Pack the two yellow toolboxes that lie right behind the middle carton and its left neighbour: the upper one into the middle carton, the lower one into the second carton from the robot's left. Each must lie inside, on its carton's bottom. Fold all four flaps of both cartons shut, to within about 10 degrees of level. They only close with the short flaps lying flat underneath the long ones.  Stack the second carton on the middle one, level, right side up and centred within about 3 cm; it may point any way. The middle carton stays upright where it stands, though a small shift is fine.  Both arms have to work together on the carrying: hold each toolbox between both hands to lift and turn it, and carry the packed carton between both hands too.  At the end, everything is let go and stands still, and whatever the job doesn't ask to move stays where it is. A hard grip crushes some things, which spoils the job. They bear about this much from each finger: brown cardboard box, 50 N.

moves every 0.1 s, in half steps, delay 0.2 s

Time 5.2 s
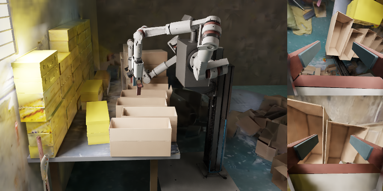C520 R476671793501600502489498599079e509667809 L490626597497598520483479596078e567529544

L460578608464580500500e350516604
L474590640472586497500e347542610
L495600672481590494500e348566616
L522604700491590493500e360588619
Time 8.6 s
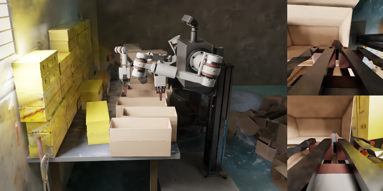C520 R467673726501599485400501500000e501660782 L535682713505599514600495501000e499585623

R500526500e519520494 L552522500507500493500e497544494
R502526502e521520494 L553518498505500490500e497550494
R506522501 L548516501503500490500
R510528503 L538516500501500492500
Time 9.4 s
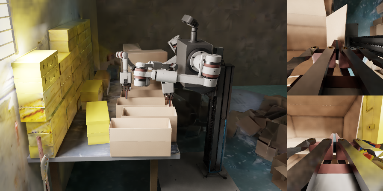C520 R470684727502599485400502500000e507667784 L551692713514598517599486500000e499596623

R513514509 L426474480486502515500
R511510509 L419480471484500516500
R505508507 L416490463482500514500
R501504512 L428498458485500510500e498492484
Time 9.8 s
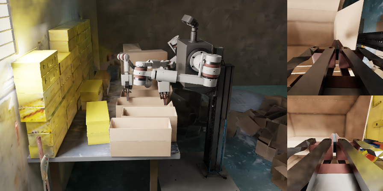C520 R472687729502599485400502500000e510669786 L540689710507599510600493500000e499595623

R496500518 L436502457489500509500e497502473
R490500521 L450502464
R485500525 L457500473
R478500516 L460500483
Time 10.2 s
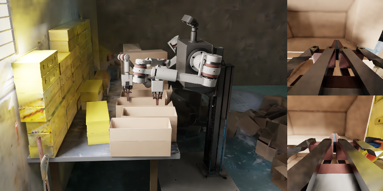C520 R472688732502599486400502500000e510670788 L524688700500600500600500500000e498591619

R471500507 L458500493
R472486497 L457486503
R475472491 L457472509
R476456483 L460452516
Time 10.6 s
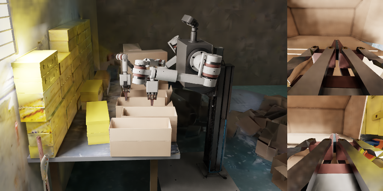C520 R467687734502599486400502500000e508667789 L515687698500600499600500500000e498590615

R478442477 L461438524
R484454480 L470450521e503484512
R489470487 L480468514
R496484496e498494482 L493484507
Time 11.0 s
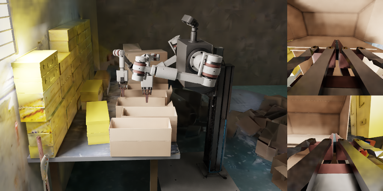C520 R462677730501599485400501499000e502662785 L506676701499600499600501500000e498586616

R498496498e503502488 L500496502
hold
hold
hold
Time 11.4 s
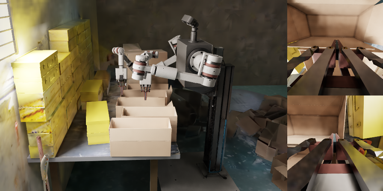C520 R461675730501599485400501500000e501659783 L505675702499600500600501500000e498585616

R494500501 L489500491
R488500501500498502500 L480500482500498500500
R474502501499496506500 L460500463500494500500
R462506502501494510500 L441500449500494500500
R449506504501492512500 L419500429500492500500
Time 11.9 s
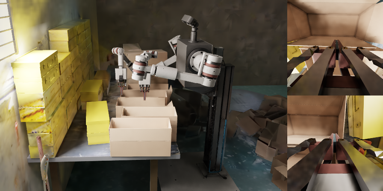C520 R459675729500599485400500498000e500659784 L502674699500600500600500501000e498586611

R439508505500492514500 L403500415500490500500
R433508507500492516500e495496506 L396500406500488498500
R431508506500490516500e498496502 L394500404500488498500
R431508502498490514500 L394502404500488500500
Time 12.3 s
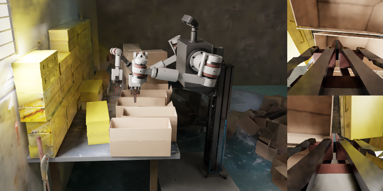C520 R446677730490598485401488491000e498658787 L481673682500600500600500507000e499587598

R431508504498492514500 L394502406500488500500
R431508506498492516500 L394500406500488500500
R433508507500490516500 L392500404500488500500
R433508505498492514500e500500500 L396500406500488500500
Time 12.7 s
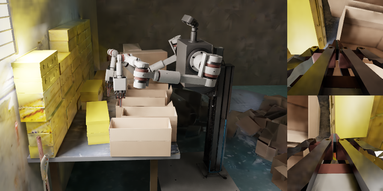C520 R431679730480596482404477484000e497657788 L458673661499600500599501515000e501588587

R435508505498492514500e502502496 L401500411500488500500
R447506504499494512500 L416500424500490500500
R457506503499494510500 L432502440500492500500
R470504503497496506500 L456502461
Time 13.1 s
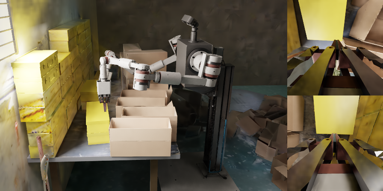C520 R416679731470593480409466478000e497656790 L436673642500600500597501523000e501590584

R483504504500498502500 L472500477
R492500501e503504490 L487500489
Re505506489
hold
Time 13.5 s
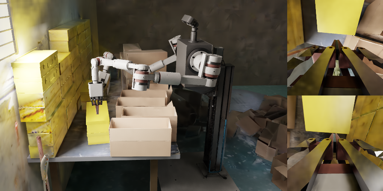C520 R412681733467592479410463476000e497656790 L429673635500600500597500525000e501591586

hold
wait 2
R500510502494498499500 L500512502
R498520504490496499500 L500522502
R499542508486494496500 L502542504
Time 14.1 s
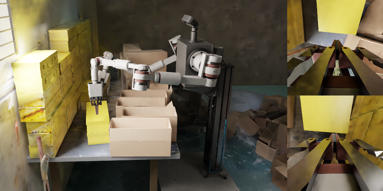C520 R412681731468592477411462476000e498657790 L430674635500600500597500525000e501592586

R497556510483494494500 L501558506
R499560508489496495500 L504560504
R500558504 L502558504
R502546496e519520490 L499546506
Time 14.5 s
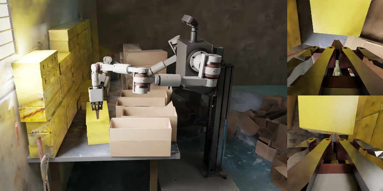C520 R411691733471590466411462476000e502662793 L430685637500600500597500525000e500596587

R505532492e516516486 L501532510
R506516485 L498516514
R504506482 L496504516
R504502482 L496500518
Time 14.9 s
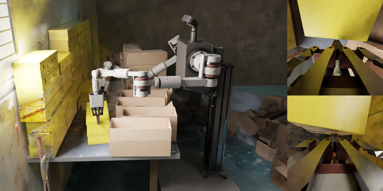C520 R412698732472590466410463476000e505665792 L430692639501600500597499525000e500600590

R504500482 L498500518
R504500484 L498500514
R503500488 L499500512
R501496492 L499496508
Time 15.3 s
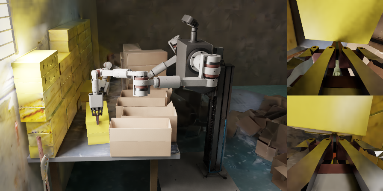C520 R411698731471590468410463477000e505665790 L429693639501600497597500525000e499601592

R501492492 L499492508
R501482492 L497484508
R499474492 L495476506
R497456492 L495458506
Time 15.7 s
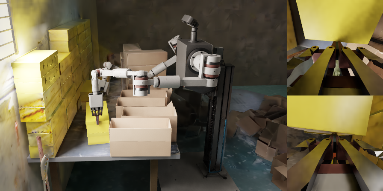C520 R411698731472590468410464478000e504664790 L429692639502600496597499525000e499600593

R495438491 L493440507
R493416491 L491418507
R493400491 L489404505502498502500
R491404491e469456474 L489408505
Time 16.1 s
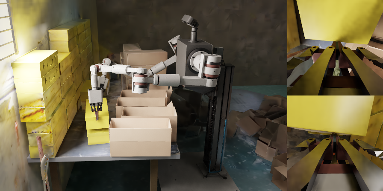C520 R411688731473591469409465477000e500659788 L428680638502600496597499525000e499594594

R493412491e473458471 L491416505
R497436490 L493440507
R497460492 L495464508504500500500
R499480492 L499482508
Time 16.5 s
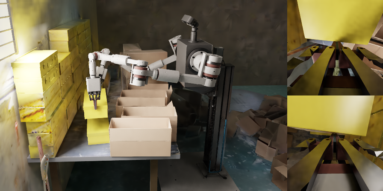C520 R410671730473591469409465477000e494652785 L427665638501600496596500526000e499587595

R501492492 L499494506
R501498494 L499498508
R501498494 L499498508
R503498494 L499498506
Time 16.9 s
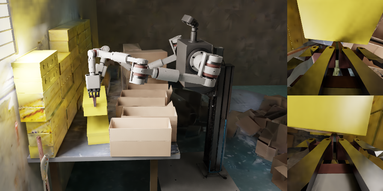C520 R409668730473591468409465478000e493649784 L426661638501600497596499526000e499585595

R503498492 L499498508
R501496492 L501500508
R501496494 L501500506
R503498494 L499498506
R503498494 L499498508
R501498492 L499498508
R501498492 L499498506
R503498494 L501500506
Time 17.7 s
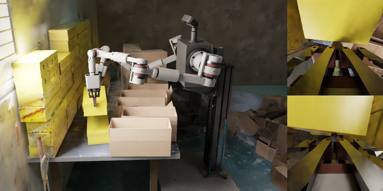C520 R409668730472591468409465478000e493649784 L426661638501600497596499526000e499585595

R503496494 L501498508
R501496494 L499498508
R501498494 L499498508
R503498492 L499498506
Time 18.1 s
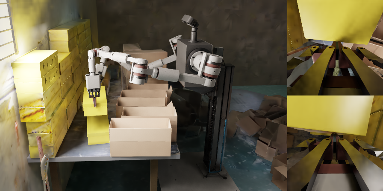C520 R409668730473591468409465478000e493649785 L426661638501600497597499526000e499585594

R503498492 L499500506
R503496494500496500500 L509498509500498500500
R504496496500494500500 L517498512500494500500
R508498497500490500500 L532498518502490500500
R510498499500486500500 L546498521500488498500
R514498500498480500500 L563496527500484498500
R518498500498476498500e501498494 L577496535500478498500
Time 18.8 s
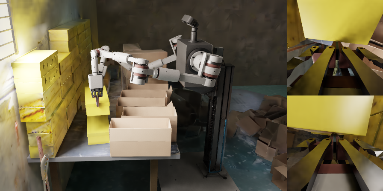C520 R410668731475591468410465472000e492649785 L433662640503600496594499533000e500584590

R520498500500476498500e499496492 L586496538500476496500
R521494496500474498500 L590496540500476496500
R525496497500472498500 L592494544500476498500
R527498495498470498500 L597494549500474498500
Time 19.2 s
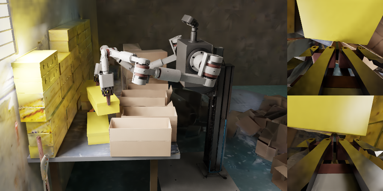C520 R413668733482592464417466456000e492648786 L452662647506600495587497550000e502582584

R527498493500470498500 L599496551500472496500
R529498491500470498500 L599496555500472496500
R534498488500468498500e498494484 L596496557500472496500
R536498488500468498500e498494480 L594496559500472496500
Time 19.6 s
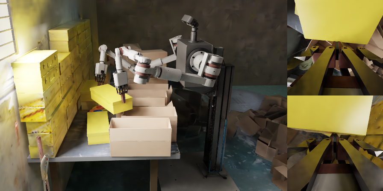C520 R418667732491592461428467439000e490646787 L476662658511599496574495567000e503579583

R538496482500468498500 L594496561500470496500
R540498482502468498500 L591494564502470496500
R543498479502468498500 L589494566502470496500
R547498479500468496500 L589496566502470496500
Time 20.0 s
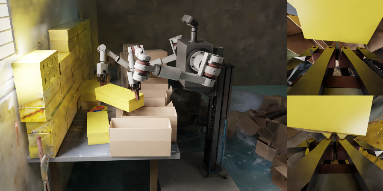C520 R425666730501592462444469423000e490644785 L498661670515599499556493583000e502577587

R551496477500468498500 L587496570502470496500
R553498478502468498500 L585496572502470496500
R557498476502468498500e508502467 L583496571502470498500
R559498474502466498500e510506463 L581496571502470498500
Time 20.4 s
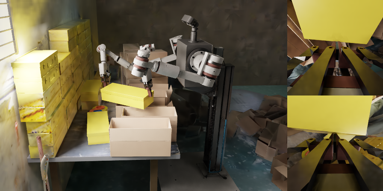C520 R434666726511593465463470412000e489643782 L519661686519598504535490593000e501573597

R562500471502466498500 L575496571502470496500
R563496473502468500500 L569498570502470496500
R563498477502470498500 L563498567502472498500
R563500479502472498500 L557498563502472498500
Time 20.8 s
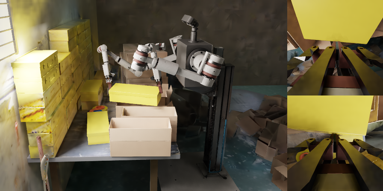C520 R445666720519594470486473405000e491643776 L537660702521597511511486598000e501569609

R554500482502476498500 L545498551502478498500
R546500485502480498500 L532498540500482500500
R533500490500486498500 L517500528500488500500
R525498495500490498500 L506500517500492500500
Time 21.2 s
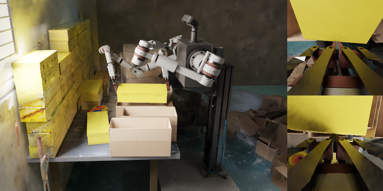C520 R455666716524594475502474403000e492645773 L549659714521597516494485599000e503565620

R516500498 L499500508
R510500499 L494500503
R508500501 L492500501
R506498501 L490500499
